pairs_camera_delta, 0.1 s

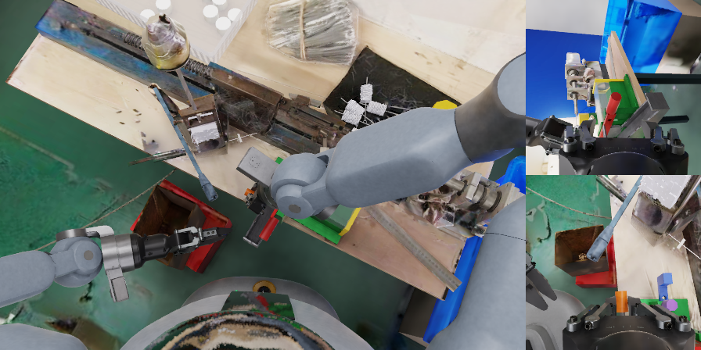R -26 41 957, -29 9 95, 52 -82 24, 16. L -81 125 935, 93 -14 33, -28 32 91, 65. Camera 1044, 0 -27 -96

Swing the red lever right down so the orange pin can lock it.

R: position x=-2 y=+5 z=+14 rotation rx=-0.3 ry=+1.5 rz=-0.5 grip=-15 | L: position x=-7 y=+3 z=-5 rotation rx=-0.1 ry=-0.3 rz=-2.6 grip=+1
